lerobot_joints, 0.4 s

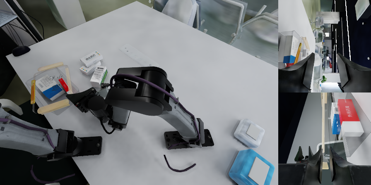R joints 73 131 49 81 26 90, 196 264 89, 68 73 -2, 0 -2 -100, 14. L joints 99 92 30 60 81 -89, 133 516 203, 95 30 -1, 0 2 100, 50. Camera -83 -2 552, 52 -6 -85, -7 -100 3
{"right_j1.pos": 73.0, "right_j2.pos": 131.5, "right_j3.pos": 49.4, "right_j4.pos": 81.0, "right_j5.pos": 26.1, "right_j6.pos": 89.8, "right_grip.pos": 16, "left_j1.pos": 98.6, "left_j2.pos": 92.3, "left_j3.pos": 30.1, "left_j4.pos": 60.3, "left_j5.pos": 81.2, "left_j6.pos": -89.1, "left_grip.pos": 57}

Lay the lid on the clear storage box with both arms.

{"right_j1.pos": 73.3, "right_j2.pos": 132.1, "right_j3.pos": 49.5, "right_j4.pos": 80.7, "right_j5.pos": 25.9, "right_j6.pos": 90.0, "right_grip.pos": 0, "left_j1.pos": 98.6, "left_j2.pos": 92.3, "left_j3.pos": 30.1, "left_j4.pos": 60.3, "left_j5.pos": 81.2, "left_j6.pos": -89.1, "left_grip.pos": 58}
